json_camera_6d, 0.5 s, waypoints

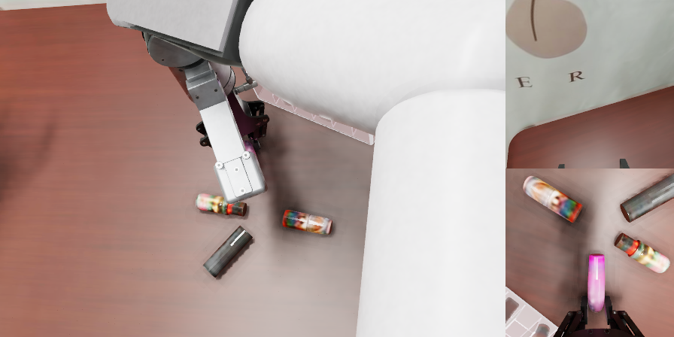R -11 -31 763, 24 41 88, -94 32 11, 20. L -369 -123 725, 38 -56 74, 92 27 -28, 70. Camera 707, -22 -34 -92
{"right": {"position": [-0.011, -0.031, 0.763], "rotation": [0.237, 0.854, -0.463, -0.940, 0.322, 0.112], "gripper": 0.020}, "left": {"position": [-0.369, -0.123, 0.725], "rotation": [0.045, -0.785, -0.618, 0.923, 0.270, -0.276], "gripper": 0.070}}

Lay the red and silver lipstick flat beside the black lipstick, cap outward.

{"right": {"position": [-0.012, -0.030, 0.768], "rotation": [0.236, 0.855, -0.462, -0.942, 0.317, 0.106], "gripper": 0.034}, "left": {"position": [-0.369, -0.123, 0.725], "rotation": [0.045, -0.785, -0.618, 0.923, 0.270, -0.276], "gripper": 0.070}}
